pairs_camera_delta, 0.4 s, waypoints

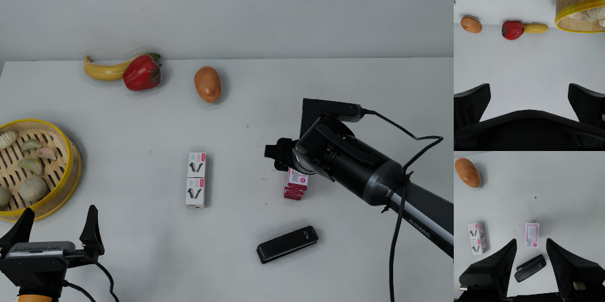R 138 15 739, 6 10 99, 99 13 -7, 54. L -271 105 663, -1 -80 60, -100 5 5, 100. Camera 830, -3 -43 -90

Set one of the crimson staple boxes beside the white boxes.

R: position x=+4 y=+0 z=+12 rotation rx=+0.2 ry=+3.0 rz=+3.7 grip=+1 | L: rotation rx=+0.1 ry=+0.0 rz=+0.0
